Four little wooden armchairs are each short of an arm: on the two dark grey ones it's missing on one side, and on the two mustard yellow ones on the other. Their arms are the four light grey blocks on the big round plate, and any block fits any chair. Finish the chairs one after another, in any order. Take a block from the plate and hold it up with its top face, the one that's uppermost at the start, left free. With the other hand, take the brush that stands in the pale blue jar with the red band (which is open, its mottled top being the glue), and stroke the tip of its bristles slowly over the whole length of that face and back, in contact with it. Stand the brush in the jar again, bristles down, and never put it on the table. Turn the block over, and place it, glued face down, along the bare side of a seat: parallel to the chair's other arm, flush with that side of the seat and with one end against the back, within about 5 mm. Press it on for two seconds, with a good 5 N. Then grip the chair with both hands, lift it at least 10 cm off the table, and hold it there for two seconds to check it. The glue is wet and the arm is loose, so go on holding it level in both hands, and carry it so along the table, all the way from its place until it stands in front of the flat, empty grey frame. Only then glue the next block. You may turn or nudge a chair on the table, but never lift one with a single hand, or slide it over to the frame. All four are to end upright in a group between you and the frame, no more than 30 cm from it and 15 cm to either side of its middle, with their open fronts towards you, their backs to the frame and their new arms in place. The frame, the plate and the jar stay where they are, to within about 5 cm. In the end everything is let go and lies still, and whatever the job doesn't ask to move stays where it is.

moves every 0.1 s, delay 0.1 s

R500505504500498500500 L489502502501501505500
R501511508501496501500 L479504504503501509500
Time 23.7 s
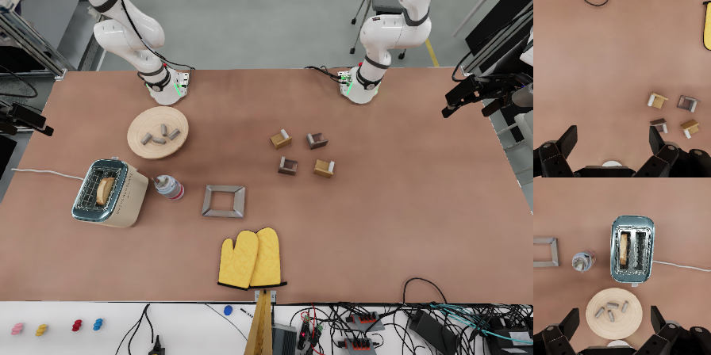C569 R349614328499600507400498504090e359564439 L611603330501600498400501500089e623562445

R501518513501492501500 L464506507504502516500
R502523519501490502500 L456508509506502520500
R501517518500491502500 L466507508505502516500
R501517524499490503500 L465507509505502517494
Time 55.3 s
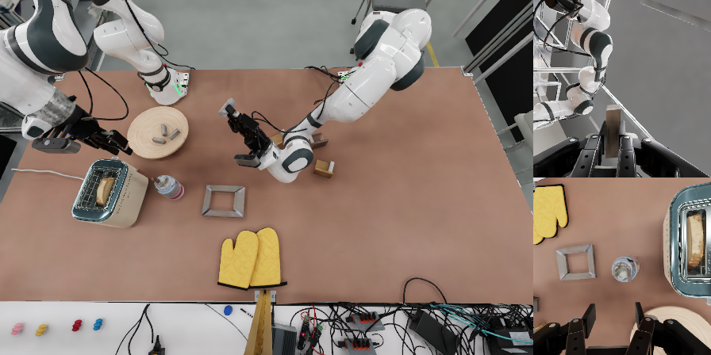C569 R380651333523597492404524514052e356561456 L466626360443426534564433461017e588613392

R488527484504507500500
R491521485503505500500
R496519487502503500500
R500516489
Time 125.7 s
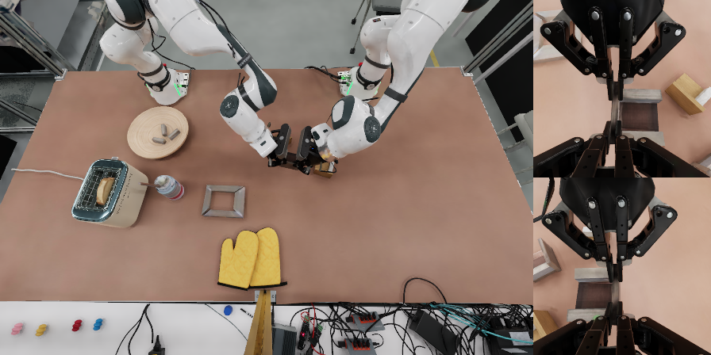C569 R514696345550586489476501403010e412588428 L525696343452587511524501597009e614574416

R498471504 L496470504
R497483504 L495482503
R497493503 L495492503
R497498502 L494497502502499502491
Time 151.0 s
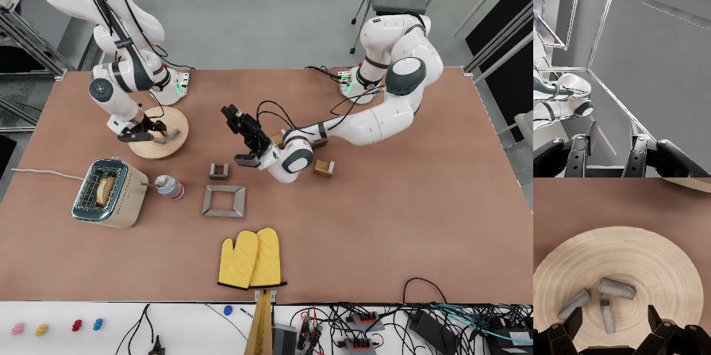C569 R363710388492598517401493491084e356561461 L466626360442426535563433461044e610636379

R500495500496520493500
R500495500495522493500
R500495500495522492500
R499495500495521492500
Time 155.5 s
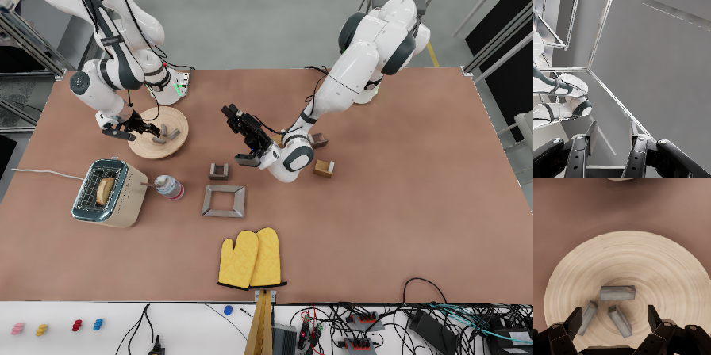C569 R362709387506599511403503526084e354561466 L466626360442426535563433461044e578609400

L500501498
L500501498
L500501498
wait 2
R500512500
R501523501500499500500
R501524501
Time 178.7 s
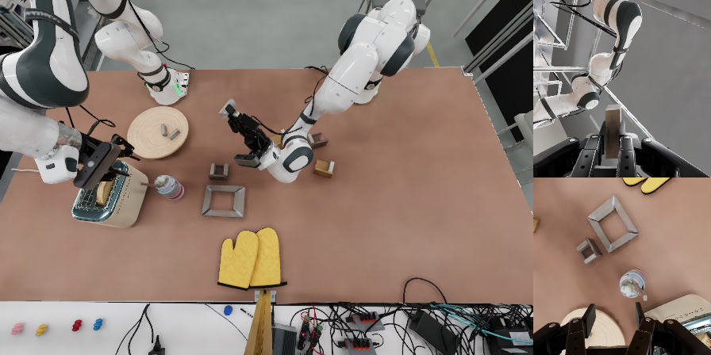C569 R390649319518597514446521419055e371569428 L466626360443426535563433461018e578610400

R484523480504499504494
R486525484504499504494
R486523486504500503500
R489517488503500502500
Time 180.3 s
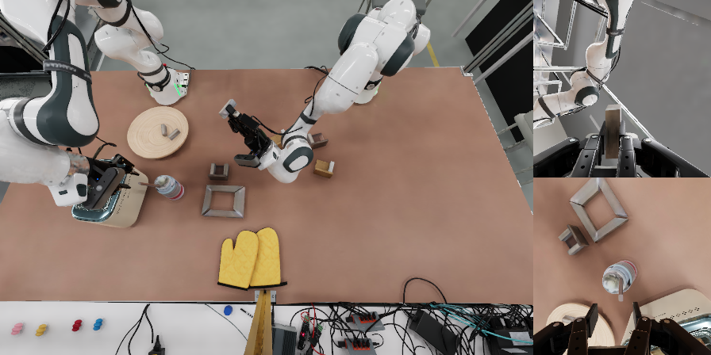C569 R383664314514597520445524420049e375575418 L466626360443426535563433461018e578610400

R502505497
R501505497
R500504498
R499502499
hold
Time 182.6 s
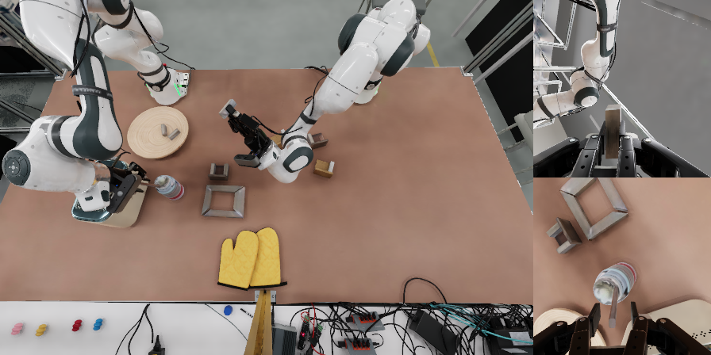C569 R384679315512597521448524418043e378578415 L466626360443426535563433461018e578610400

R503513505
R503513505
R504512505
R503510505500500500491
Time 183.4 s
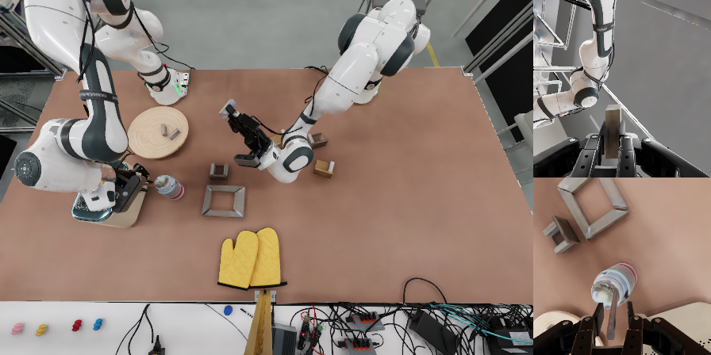C569 R385683316512597521448524418034e379578415 L466626360443426535563433461018e578610400

R502504503
R502503503
R501502502
hold
R499498501
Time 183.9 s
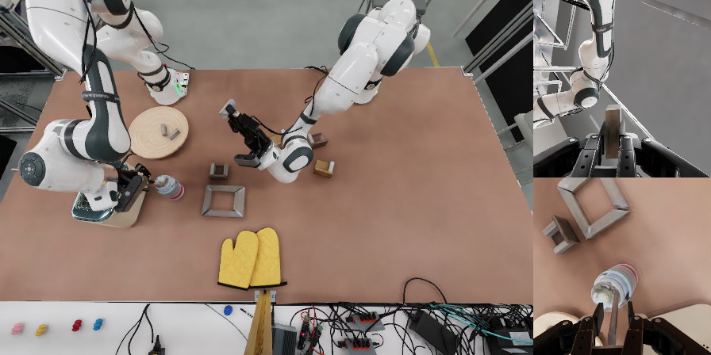C569 R386684316512597521449524418034e379578415 L466626360443426535563433461018e578610400

R499498501500500500490
R499498501500500500490
R499498501500500500490
R499498501
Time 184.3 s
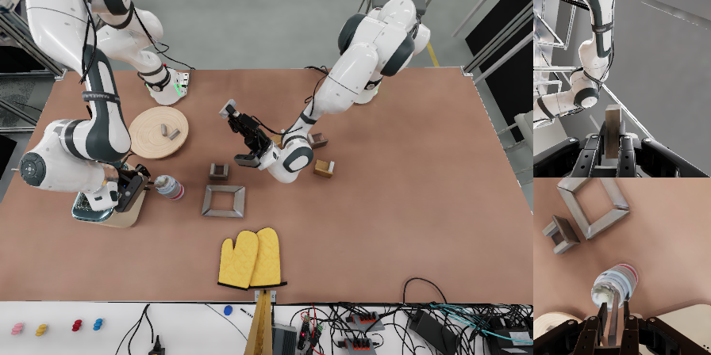C569 R386684316512597521449524418024e379578415 L466626360443426535563433461018e578610400

R499498501
R499498501
R500498501
R500498501
R500498501
R499498501
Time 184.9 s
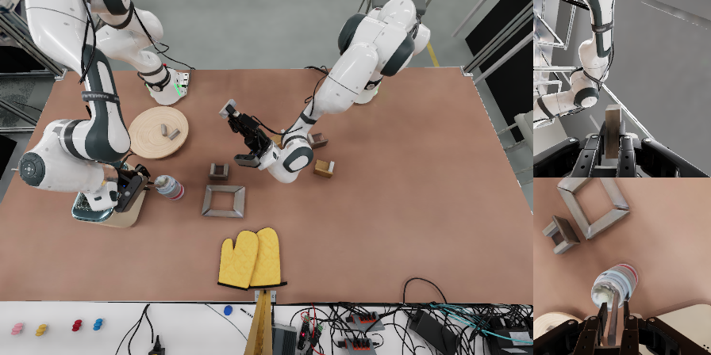C569 R386684316513597521449524418024e379578415 L466626360443426535563433461018e578610400

R499499501500500500476
R499499501500500500476
R499500501500500500478
R499501502500500500493
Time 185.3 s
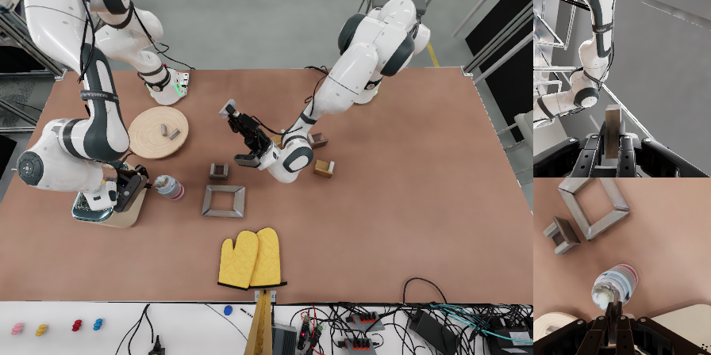C569 R386684316513597521449524418008e378578415 L466626360443426535563433461018e578610400

R499501501500500500493
R499501501500500500493
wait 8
R497489497
R495477495
R494458493
R493440492
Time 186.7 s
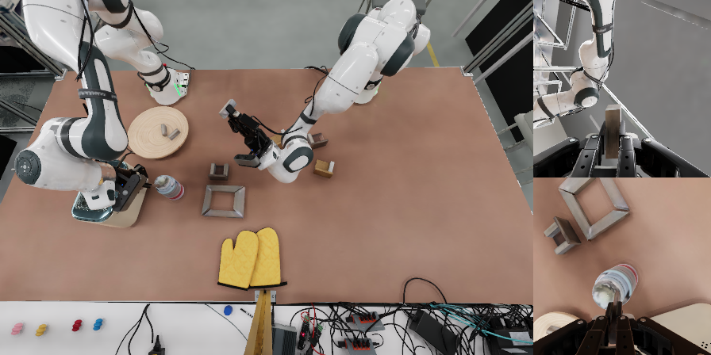C569 R385682316514597520449524418008e378577416 L466626360443426535563433461018e578610400

R494429492
R496426494
R497428496
R499431497501501503493
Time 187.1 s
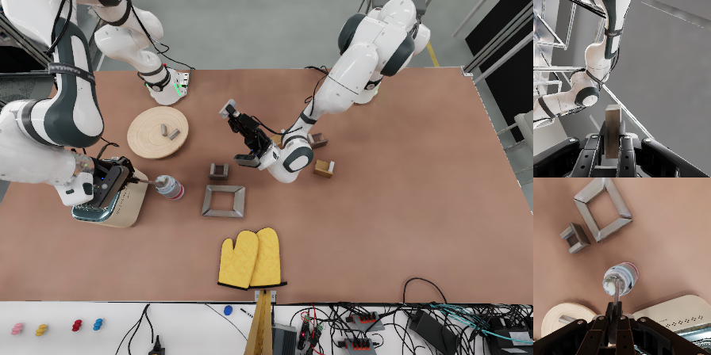C569 R384664315515597520450525417008e375575419 L466626360443426535563433461018e578610400

R502433500500501503493
R505434502499502502493
R513436512494503501493
R521438522490504500493
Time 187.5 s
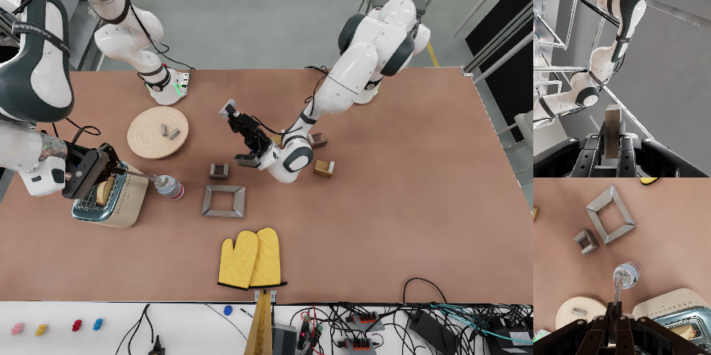C569 R384645316515597518449523417008e372572422 L466626360443426535563433461018e578610400

R528448531488504499493
R533459538487504497493
R533470542486504496493
R523483534490503496493
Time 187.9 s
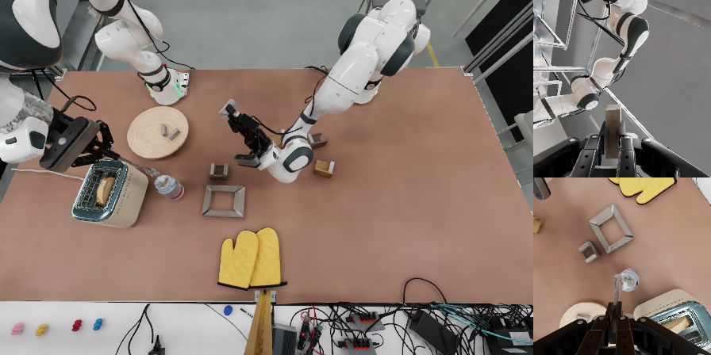C569 R391629321516599505446513417008e367566435 L466626360443426535563433461018e578610400

R522485534490504496493
R522484532489504496493
R526481533487505496493
R522484527490504497493
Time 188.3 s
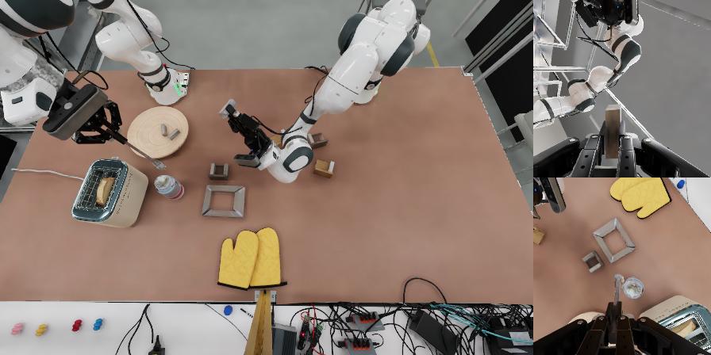C569 R398624330519598493444504417008e357562451 L466626360443426535563433461018e578610400

R522482530490504496493
R521481530489504496493
R524478531487505496493
R519483525490504497493
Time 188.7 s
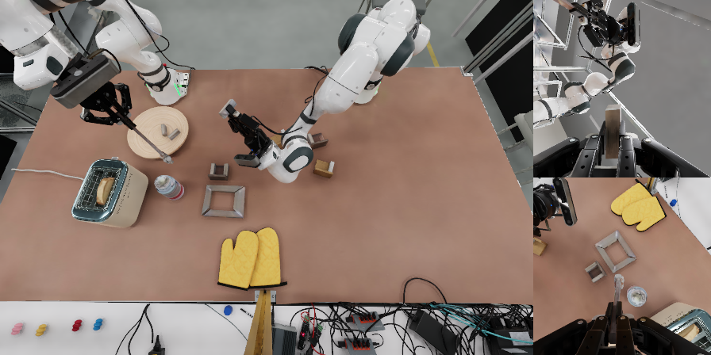C569 R405618338521596481442496419008e349562462 L466626360443426535563433461018e578610400

R519481527490504496493
R518480527489505496493
R520478528487506496493
R514483522490505497493
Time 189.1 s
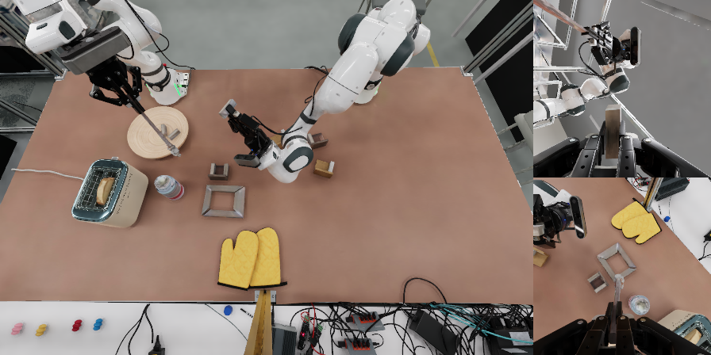C569 R413613346524592469440489421008e343564473 L466626360443426535563433461018e578610400

R514482524490505496493
R514480524489505496493
R518476526487506496493
R513481520490505497493
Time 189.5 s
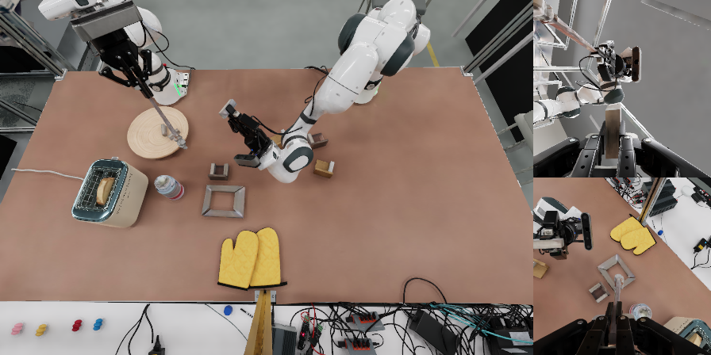C569 R420607353526587458437482424008e338567481 L466626360443426535563433461018e578610400

R514480522490505496493
R514479522489506496493
R518475524487507495493
R512480519490506496493
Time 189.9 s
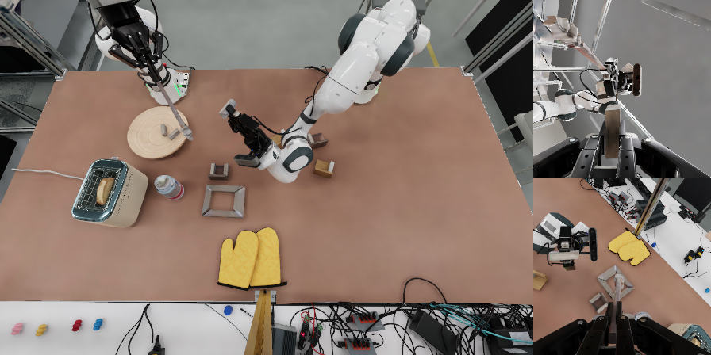C569 R427602361527581447435475429008e336570489 L466626360443426535563433461018e578610400

R513479521490505496493
R513478521489506496493
R517475524487506495493
R512480518491505496493
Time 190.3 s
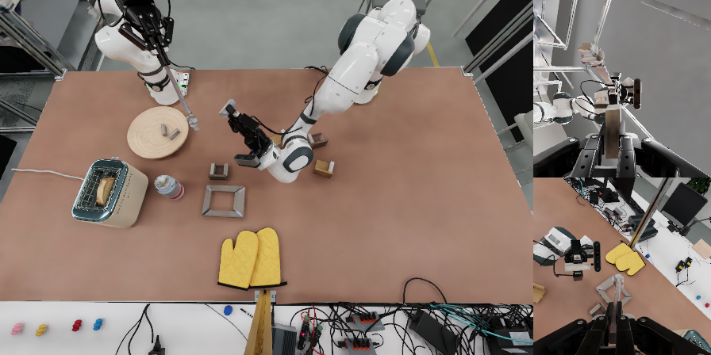C569 R433597369527573437432469434008e336573496 L466626360443426535563433461018e578610400

R512487517493504497493
R511491513495504497493
R513493511496504497493
R512494510497504497493
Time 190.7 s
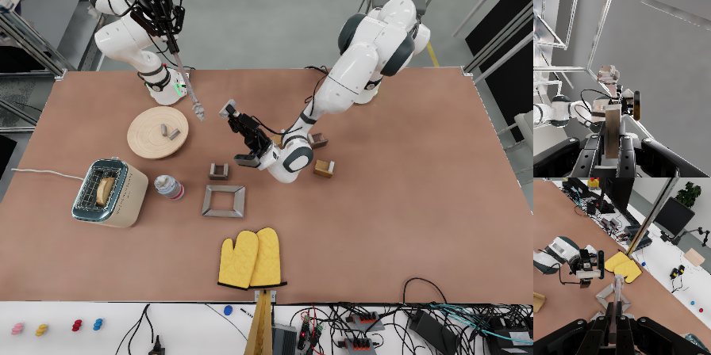C569 R439595376527567431430464438008e336576502 L466626360443426535563433461018e578610400

R510495508498503497493
R507494505499503497493
R504494503500503497493
R503494502500503498493
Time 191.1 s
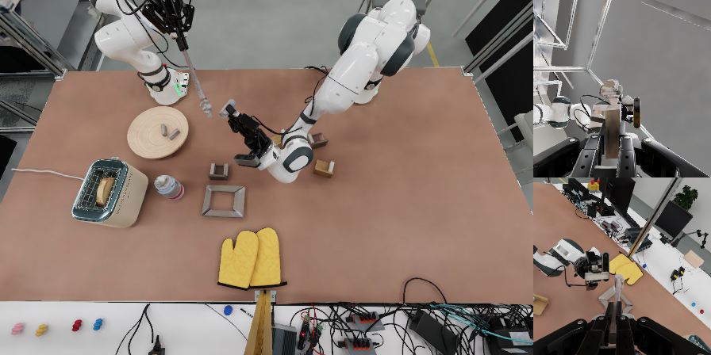C569 R443596380527566430430464439008e338577503 L466626360443426535563433461018e578610400

R503494502500503498493
R504495502500502498493
R504495502500502498493
R502494500500502497493
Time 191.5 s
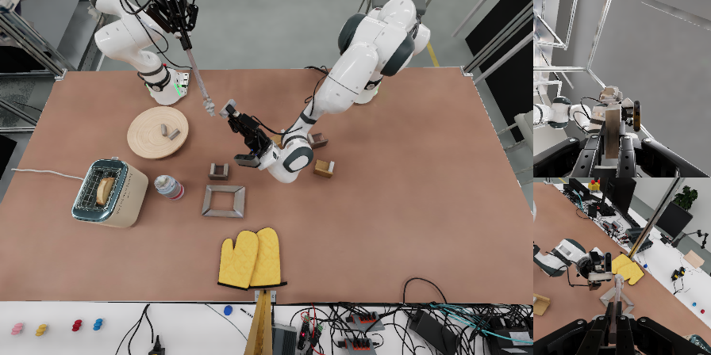C569 R445597381526566429430463439008e338577504 L466626360443426535563433461018e578610400

R501492499500503497493
R500491497500503497493
R499491497500503497493
R498491496500502497493
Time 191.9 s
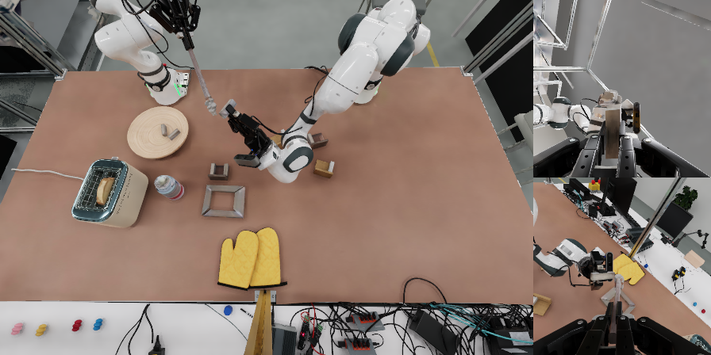C569 R446597382526566429429463439008e338577504 L466626360443426535563433461018e578610400

R498491496500502497493
R498491497
R498492498
R499493498
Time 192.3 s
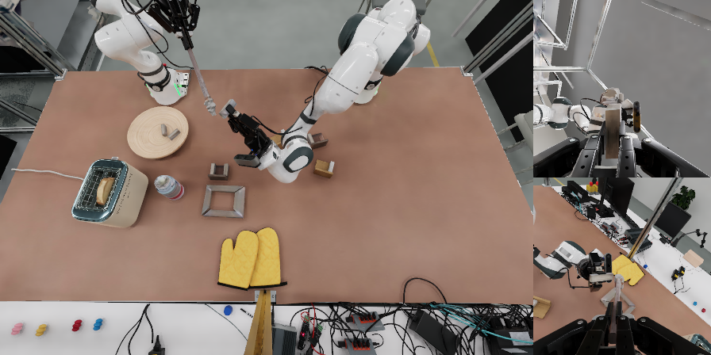C569 R446596381527565429428464441008e338577504 L466626360443426535563433461018e578610400

R500495499
R501498500
hold
R501502500
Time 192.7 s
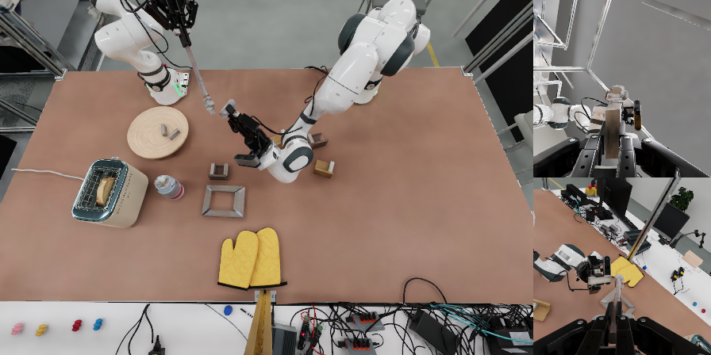C569 R445594381527564428427465441008e338577504 L466626360443426535563433461018e578610400

R501502500
R501502500
R501502500
R502502500
R502501500
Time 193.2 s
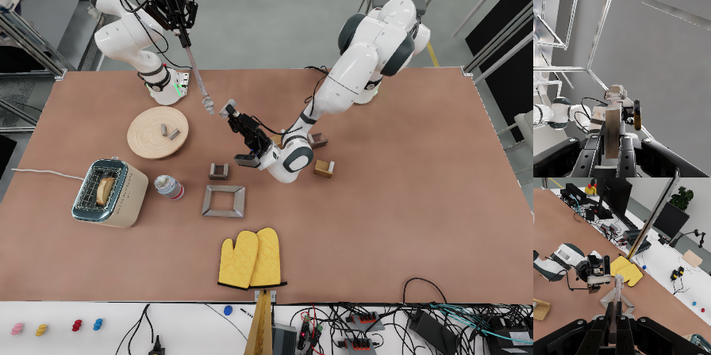C569 R445595381527565428427465441008e338577504 L466626360443426535563433461018e578610400

R502501500
R502501500
R503501500
R503501500
R502501500
R502501500
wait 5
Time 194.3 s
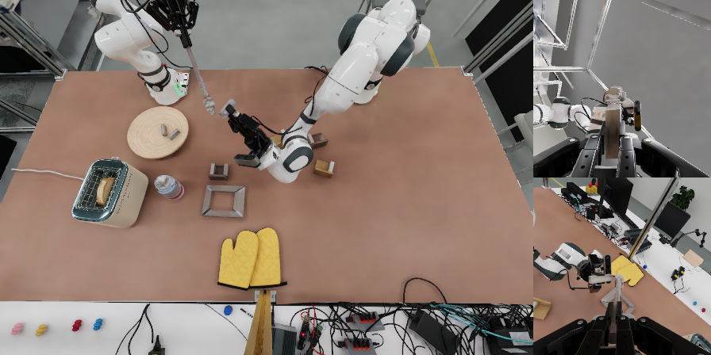C569 R446595381527565429427465441008e338577504 L466626360443426535563433461018e578610400

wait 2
R504501502501500501493
R507503504
R510504506
R512505506
R512506506
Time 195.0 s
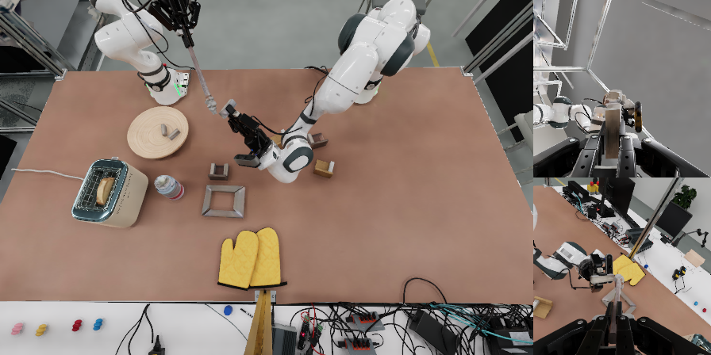C569 R447596382527566429428465440008e339576503 L466626360443426535563433461018e578610400

R511506506
R510506507
R511506507
R510505508
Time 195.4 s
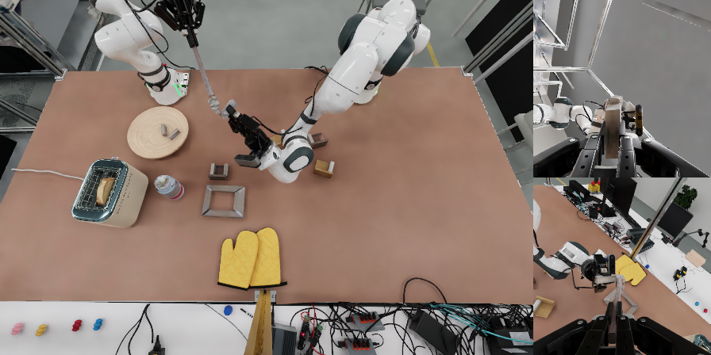C569 R449597383526566429428464440008e339576503 L466627360442426535563433461018e578610400

R511505509
R510505509
R510505510
R510505510
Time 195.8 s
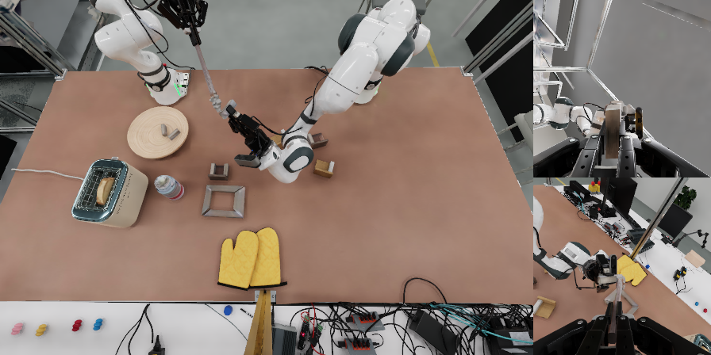C569 R451597385526565429428464440008e340576503 L466627360442426535563433461018e578610400

R510505511
R510505511
R509505512
R509506512
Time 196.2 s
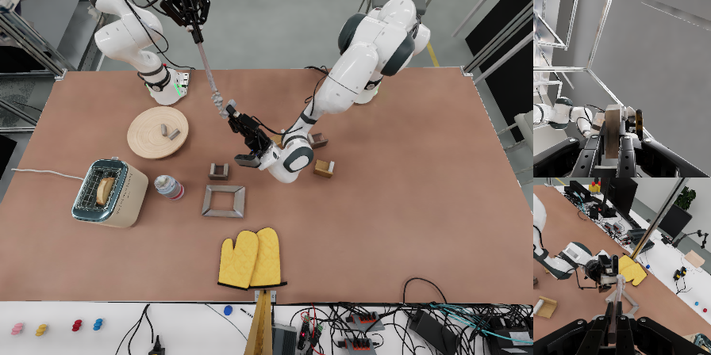C569 R452596387526565429428463441008e340576504 L466627360442426535563433461018e578610400

R509506512
R509506513
R509506513
R509506513
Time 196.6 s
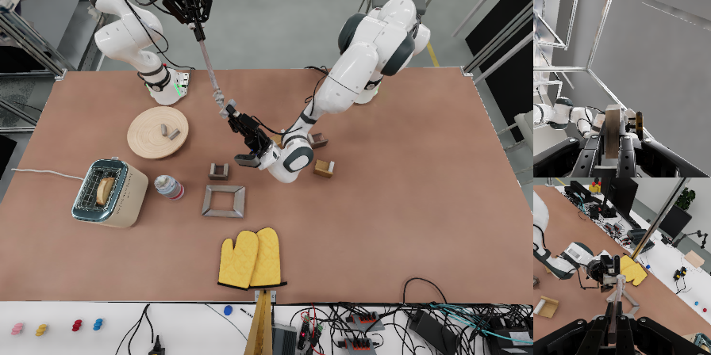C569 R453596389525565428428463441008e340576504 L466626360443426535563433461018e578610400

R509507514
R509507514
R508507514
R508506514503501499493
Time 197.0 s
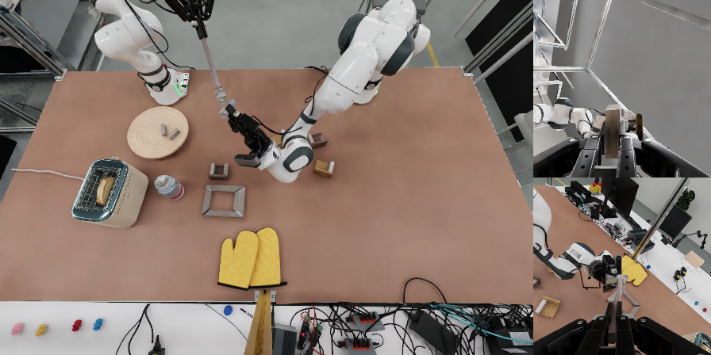C569 R455596390525565428428463441008e340576504 L466626360443426535563433461018e578610400

R508506515503500499493
R508506515503500499493
R508507514503500498493
R508507513503500498493
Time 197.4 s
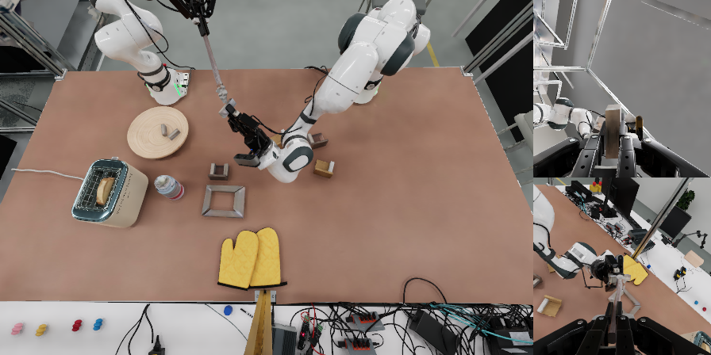C569 R456596393525565428428462442008e340576504 L466626360443426535563433461018e578610400

R507507513503500498493 L500502499
R507507514503500498493 L500502499
R508506515503500498493 L500502499
R507506516503500498493 L500502499
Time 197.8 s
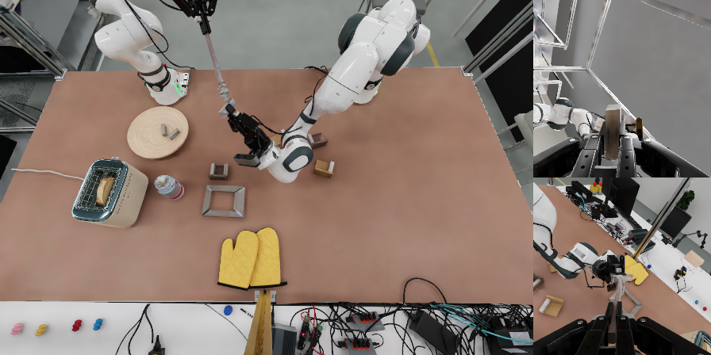C569 R457596394524565428428462442008e340576505 L466626360443426535563433461018e578610400

R507505516503500498493 L500502499
R505503517503500498493 L500502499
R502500518503500498493 L500502499
R496495514506497497493 L500502499
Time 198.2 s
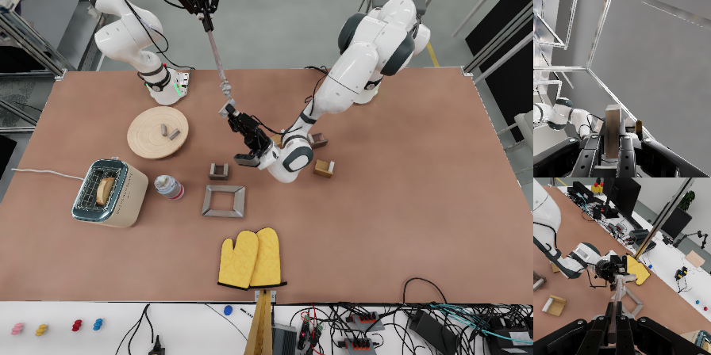C569 R458595397525565428428462442008e340576504 L466626360443426535563433461018e578610400

R489490509508495495493 L500502499
R481488500512490493493
R474487493515486491493
R471489489517482490493
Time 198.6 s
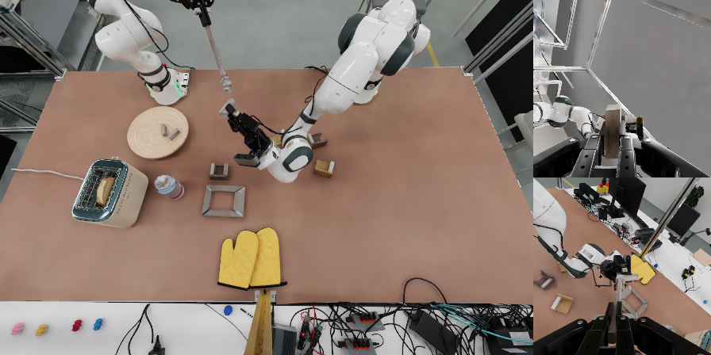C569 R456592397530568433429469436008e336576501 L466626360443426535563433461018e578610400

R470490489518481489493
R474493489518480488493
R478495489518480488493
R482496489517479488493
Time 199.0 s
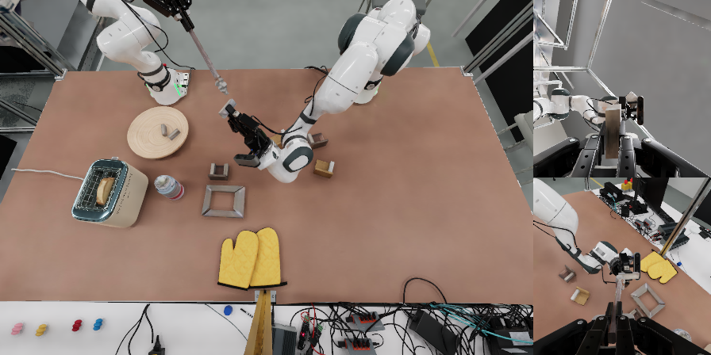C569 R447590389546575452439488422008e327575492 L466626360443426535563433461018e578610400

R485495488517479487493
R489496485517479487493
R493496482517480487493
R497498477517480487493
